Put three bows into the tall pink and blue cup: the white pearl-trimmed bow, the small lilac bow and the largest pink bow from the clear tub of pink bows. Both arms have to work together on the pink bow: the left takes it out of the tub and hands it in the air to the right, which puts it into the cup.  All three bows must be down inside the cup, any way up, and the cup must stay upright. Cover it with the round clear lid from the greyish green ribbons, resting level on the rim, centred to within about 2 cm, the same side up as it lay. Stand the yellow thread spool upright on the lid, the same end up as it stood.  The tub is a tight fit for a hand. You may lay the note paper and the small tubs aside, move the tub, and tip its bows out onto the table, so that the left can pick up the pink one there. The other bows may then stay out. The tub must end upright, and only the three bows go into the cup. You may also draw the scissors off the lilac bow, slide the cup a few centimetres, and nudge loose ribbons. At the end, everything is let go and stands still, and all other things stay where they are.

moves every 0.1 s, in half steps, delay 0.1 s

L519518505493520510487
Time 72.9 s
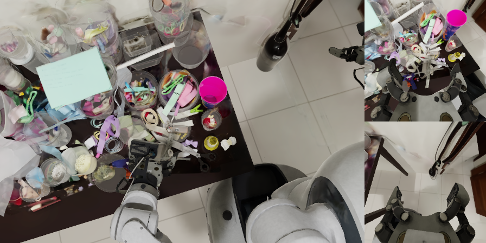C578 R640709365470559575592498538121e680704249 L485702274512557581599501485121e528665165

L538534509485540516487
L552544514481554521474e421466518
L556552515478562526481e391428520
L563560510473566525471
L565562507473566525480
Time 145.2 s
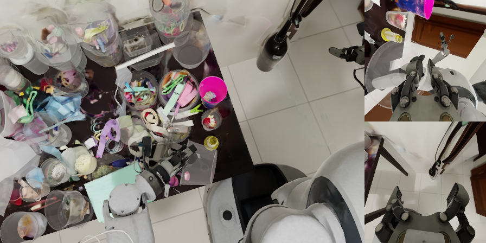C578 R640709365470559575592498538121e680704249 L513701274569540560521409536007e495632177

L473464552515506569494
L445492546517510566494e505526496
L423512542520516563494e494538511
L397528542523516563494
L387540539525518562494
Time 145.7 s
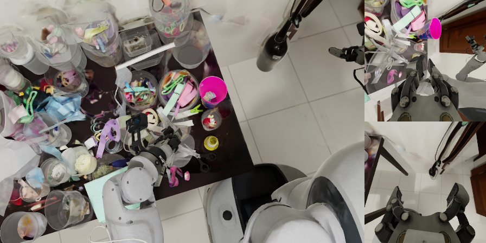C578 R640709365470559575592498538121e680704249 L499699286541565564574435518007e498637174

L382548536522518560494
L382550536521518559494
L388548545518512552494
L392548549516508548494
L397546562513504543494
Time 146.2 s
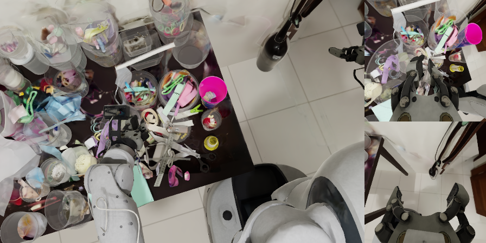C578 R640709365470559575592498538121e680704249 L468711297515566573598482497007e490637186

L398548571508500536494
L402546579506496532494
L404546580504492528494e464420712
L428572561499494522494
L448600541492498517494
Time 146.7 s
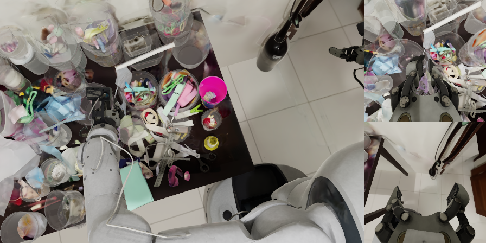C578 R640709365470559575592498538121e680704249 L443720317493559581599510502007e479626221

L479602514492500507494
L495580504
L497552498
L502536494492502504494
L500518493494502505494
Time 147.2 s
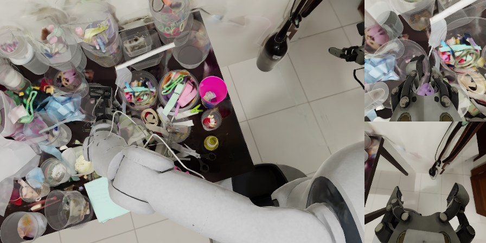C578 R640709365470559575592498538121e680704249 L438739322489561578599515502007e485635251

L498504496e513504525
Le510502520
L502504497
hold
hold
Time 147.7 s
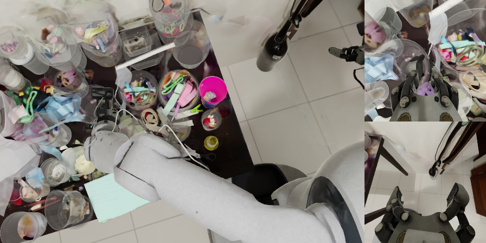C578 R640709365470559575592498538121e680704249 L438740321488561578599516503007e487635255

hold
hold
L497500500500500500521
L499500502500500500521
L500500500500500500516
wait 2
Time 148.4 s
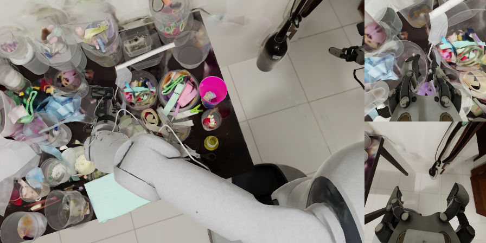C578 R640709365470559575592498538121e680704249 L438740321488561578599516503026e487634255

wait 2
L505472486
L509446474
L510432467498498499500
L517434465
L541444440486494495508e494400448
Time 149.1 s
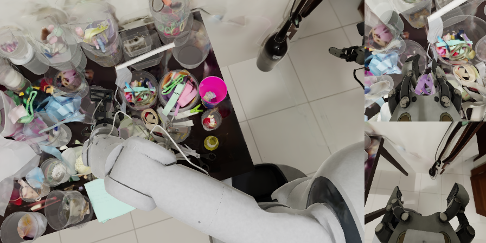C578 R640709365470559575592498538121e680704249 L441729314488563577599515502027e486619251

L562456416476490492508e506388446
L578456408474488488512
L583458402470488490508
L582462396467488490512
L582466396467488490509e552410492
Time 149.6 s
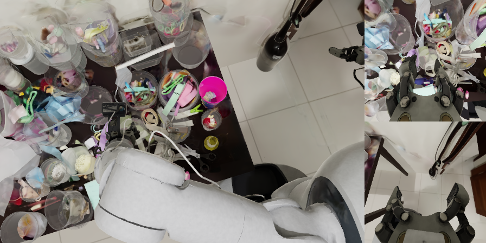C578 R640709365470559575592498538121e680704249 L458721292488580559599508509042e490596244

L579482397466488489512e547432491
L578494401469488489508
L577516400469488489500
L575532399466488489500
L575552399464486488500
